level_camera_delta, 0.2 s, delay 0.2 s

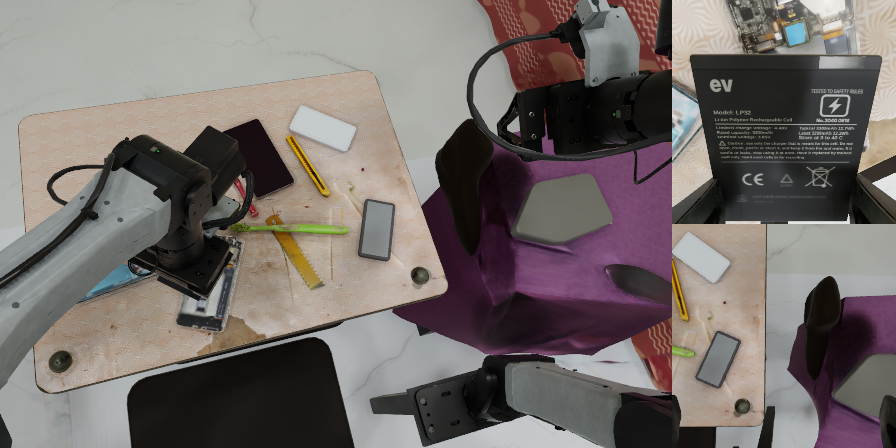R 289 407 298, -12 87 48, 96 -2 26, 98. L -118 646 173, -6 99 -10, 92 1 -40, 62. Camera 728, 13 92 37, 99 -14 0

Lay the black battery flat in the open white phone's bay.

L519533482511467497490
